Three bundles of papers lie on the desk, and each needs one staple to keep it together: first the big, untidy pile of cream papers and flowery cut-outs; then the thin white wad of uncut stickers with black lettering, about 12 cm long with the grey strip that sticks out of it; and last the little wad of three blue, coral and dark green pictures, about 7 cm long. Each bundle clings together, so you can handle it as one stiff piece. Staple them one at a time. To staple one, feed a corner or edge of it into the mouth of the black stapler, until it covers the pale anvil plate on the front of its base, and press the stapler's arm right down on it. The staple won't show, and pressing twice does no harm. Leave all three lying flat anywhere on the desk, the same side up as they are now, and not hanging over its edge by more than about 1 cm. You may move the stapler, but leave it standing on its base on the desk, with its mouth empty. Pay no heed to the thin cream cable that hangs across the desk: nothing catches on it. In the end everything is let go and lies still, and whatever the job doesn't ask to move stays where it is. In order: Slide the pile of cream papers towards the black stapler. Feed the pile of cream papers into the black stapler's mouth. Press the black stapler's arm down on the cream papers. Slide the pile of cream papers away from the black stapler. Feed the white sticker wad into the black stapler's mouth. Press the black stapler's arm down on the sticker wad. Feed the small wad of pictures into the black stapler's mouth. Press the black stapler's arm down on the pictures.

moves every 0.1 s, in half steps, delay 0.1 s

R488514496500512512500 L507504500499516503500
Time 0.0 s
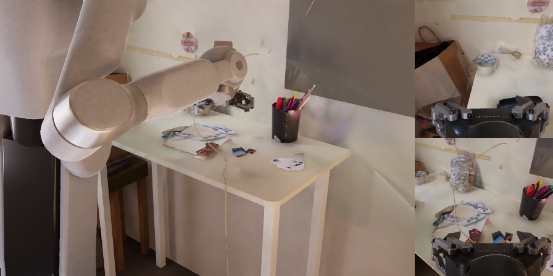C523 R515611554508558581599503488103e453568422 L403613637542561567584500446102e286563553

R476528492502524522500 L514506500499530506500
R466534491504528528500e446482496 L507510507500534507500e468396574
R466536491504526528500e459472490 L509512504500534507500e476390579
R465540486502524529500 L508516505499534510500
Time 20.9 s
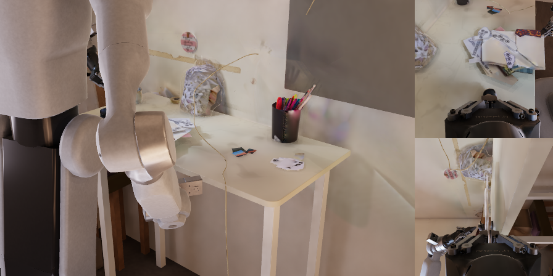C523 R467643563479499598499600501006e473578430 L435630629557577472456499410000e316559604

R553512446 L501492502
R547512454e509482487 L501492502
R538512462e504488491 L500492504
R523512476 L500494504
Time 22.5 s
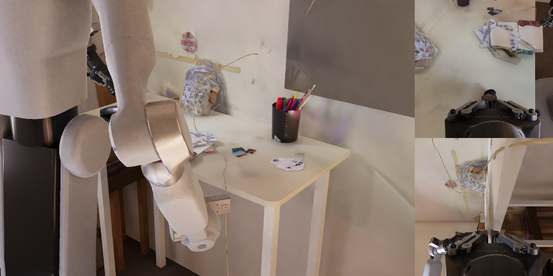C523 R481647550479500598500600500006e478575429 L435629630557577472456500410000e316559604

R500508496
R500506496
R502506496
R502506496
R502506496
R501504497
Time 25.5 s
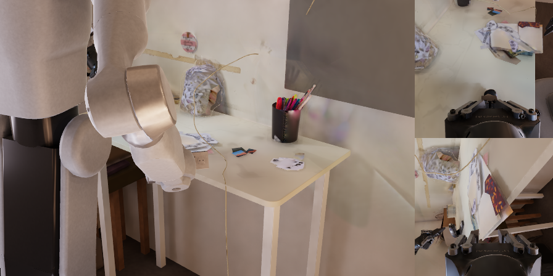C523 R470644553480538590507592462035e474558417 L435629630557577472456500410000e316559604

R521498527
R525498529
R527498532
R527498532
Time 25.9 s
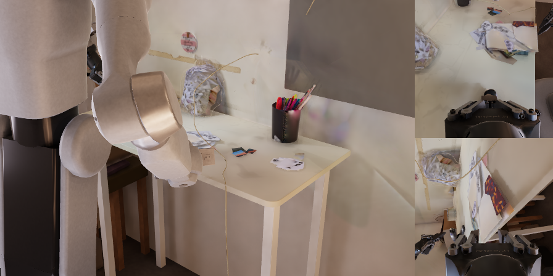C523 R473644557480538590507592462035e475561419 L435629630557577472456500410000e316559604

R522498524
R515498517
R508486509
R503472505
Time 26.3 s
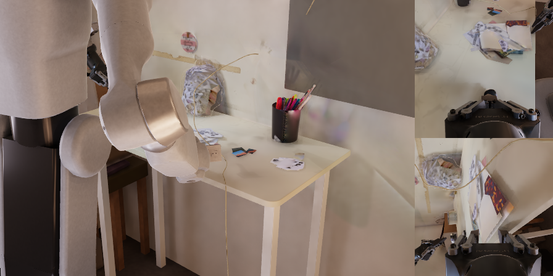C523 R477644561480538590508592462035e478563420 L435629630557577472456500410000e316559604

R501458502495494489500
R503452501487488480500
R531460500487486475500
R553476498487486475500
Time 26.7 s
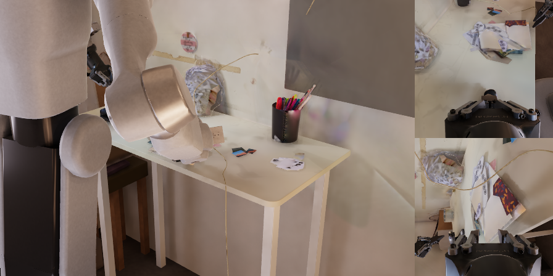C523 R479638561480546586518588457035e481558419 L435629630557577472456500410000e316559604

R567494494485486476500
R568494495485486476500e575464514
R571498493485486476500e580460518
R568500493485486476500
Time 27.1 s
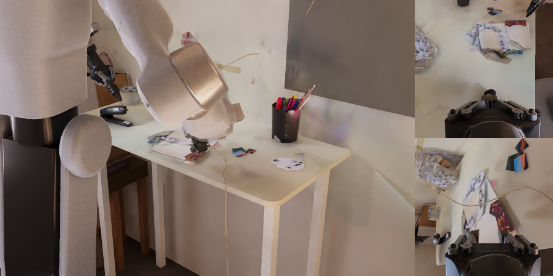C523 R494637559481560577539577450035e495551421 L435629630557577472456500410000e316559604

R570502492483486477500
R570502492483486477500e571454526
R573502492485486476500e576448531
R570504492484486475500
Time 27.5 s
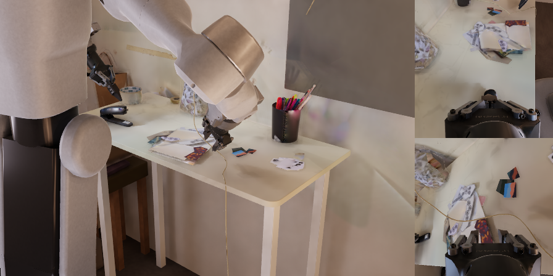C523 R506637557483570569554565447035e507545425 L435629630557577472456500410000e316559604

R571504489483486477500
R570502492485486476500e554454534
R575504491484486475500e557448538
R570504492482486476500
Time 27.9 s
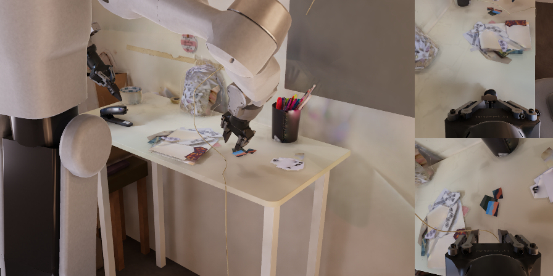C523 R522638555491581558571546447035e519536432 L435629630557577472456500410000e316559604

R572504490483486477500
R573502492485486476500
R575504491485488476500e537464536
R572504490485488476500e538462538
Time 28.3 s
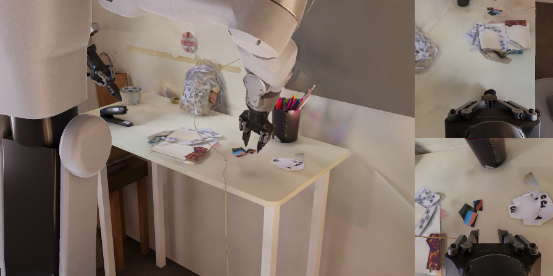C523 R535638553499587549581530450035e525531437 L435629630557577472456500410000e316559604

R543504494489492486500
R536502494491494489500
R541502493490492487500
R546502495490492485500
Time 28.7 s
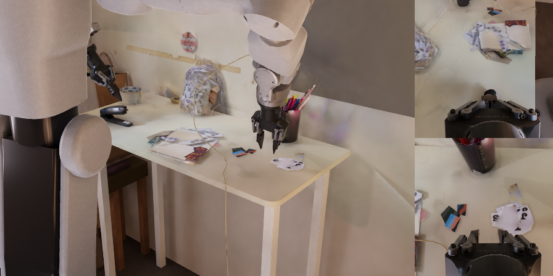C523 R545639552506591542587516454035e530526442 L435629630557577472456500410000e316559604

R525502499495496492500
R518502496496496493500
R520502494496496493500e511484514
R521500496496496493500e512482516
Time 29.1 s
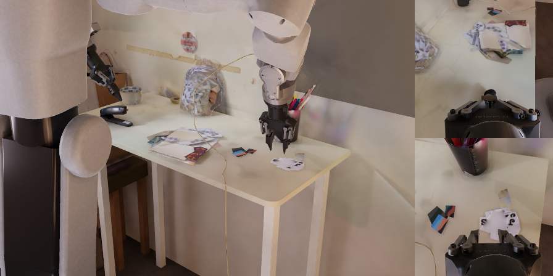C523 R551639551511592538590507457035e532525445 L435629630557577472456500410000e316559604

R516502499495496496500
R512502497495498496500
R513502499
R511502498498498497500
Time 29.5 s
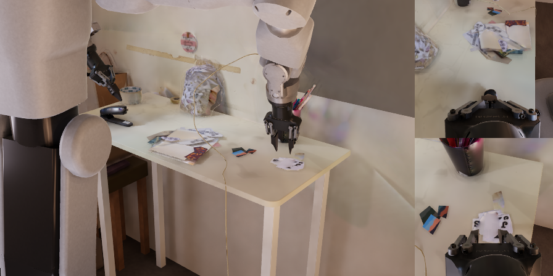C523 R554639551513592536591503458035e534523447 L435629630557577472456500410000e316559604

R512502497498496497500
R511500498498496497500
R506500499
hold
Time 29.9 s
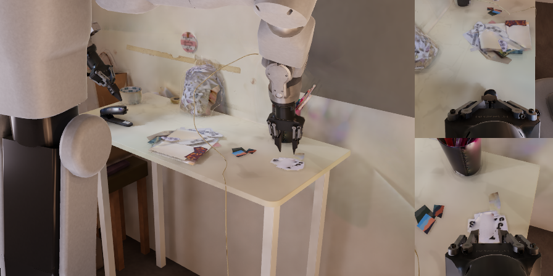C523 R556639550515593535592500460035e534523448 L435629630557577472456500410000e316559604

hold
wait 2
R501516506500502500540
R505532511499502498540
R503526505497500499540
